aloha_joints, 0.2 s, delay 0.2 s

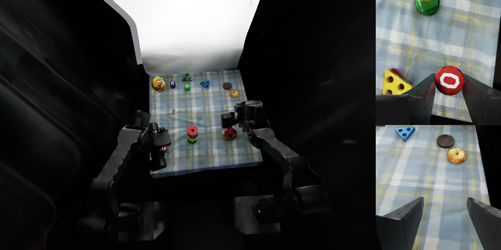R joints 6 96 46 6 0 0, 423 -206 71, 72 7 -69, 10 -99 0, 50. L joints -11 89 56 -47 22 66, 275 132 75, 9 -39 -92, -98 -20 -1, 25. Camera 51 33 875, 38 -1 -93, -5 -100 -1
[-0.187, 1.554, 0.970, -0.813, 0.378, 1.146, 0.29, 0.105, 1.674, 0.809, 0.104, 0.004, 0.000, 0.58]

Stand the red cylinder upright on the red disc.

[-0.393, 1.659, 1.345, -0.958, 0.277, 0.745, 0.23, 0.105, 1.674, 0.809, 0.104, 0.004, 0.000, 0.58]
